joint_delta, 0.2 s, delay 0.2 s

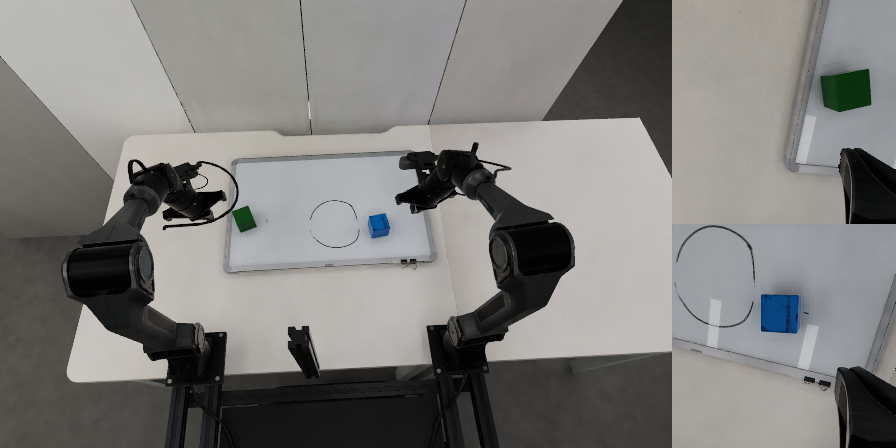R joints 4 89 -57 12 53 -11, 304 -221 172, 10 20 -97, 20 -96 -18, 0. L joints 4 89 -53 -15 48 0, 308 278 170, 19 -16 -97, 23 -95 20, 0. Camera -158 -10 998, 46 -2 -89, -4 -100 0

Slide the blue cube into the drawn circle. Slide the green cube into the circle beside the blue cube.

R497687427529477476500 L511691429455468493500
